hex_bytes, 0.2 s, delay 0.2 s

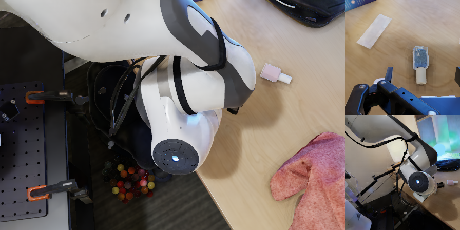R 88 860 361, 24 71 67, 94 0 -34, 88. Camera 926, 0 95 31, 100 0 0

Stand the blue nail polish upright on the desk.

8057FC7FE800800800000
